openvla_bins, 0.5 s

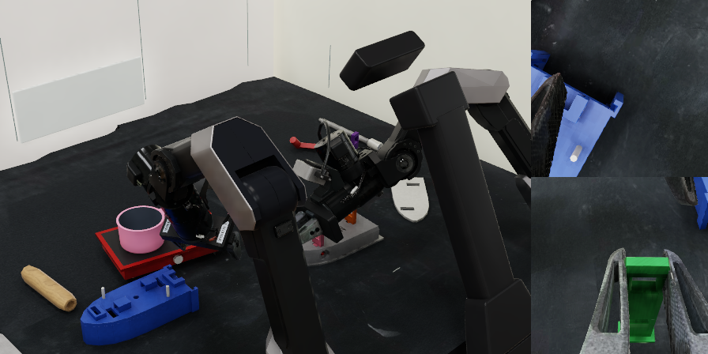R 30 107 1276, -77 56 -31, -54 -32 78, 22. L -91 117 1283, 19 50 85, 94 15 -30, 93. Camera 843, 0 -87 -49

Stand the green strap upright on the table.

121 161 118 135 114 148 18 87 143 121 108 162 166 255
